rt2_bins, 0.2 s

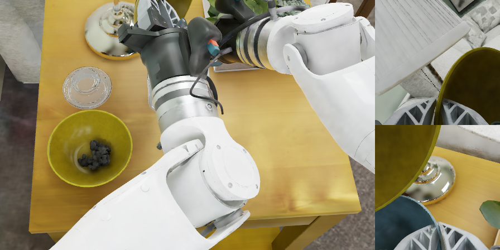R 651 98 152, 56 50 -66, 57 -81 -14, 5. L 605 180 310, 98 21 -1, 16 -78 -60, 4. Camera 144 178 835, 44 -7 -89, -4 -100 6

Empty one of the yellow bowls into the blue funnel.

0 128 128 128 128 128 128 255 126 123 130 136 122 124 255
